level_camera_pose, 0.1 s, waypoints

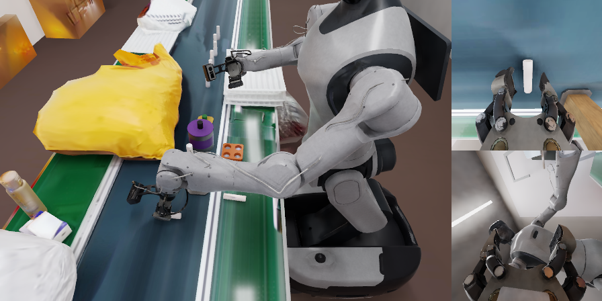R 22 573 946, -12 -40 -91, 25 87 -41, 106. L -217 879 541, -26 97 3, 10 0 100, 49. Camera 919, 0 73 69, 100 0 0
R506643486488460409525587459106 L446720385474597503510500600049

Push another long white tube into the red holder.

R506643487487461409525588459106 L444726386474597502510500600049
